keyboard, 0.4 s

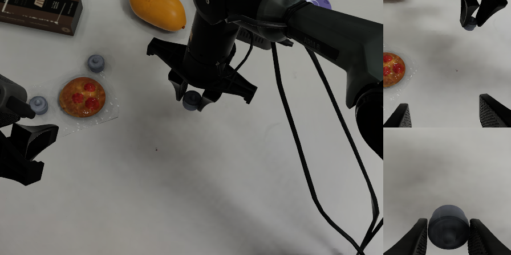R 66 611 309, -7 99 -11, 90 1 -44, 29. L -137 485 201, 51 69 51, 82 -22 -53, 50. Camera 708, 10 92 39, 99 -10 0

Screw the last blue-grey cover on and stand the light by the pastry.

R> a92 f24 s8 i6 q39 j1 x12 L> a103 r36 s45 i9 q18 j3
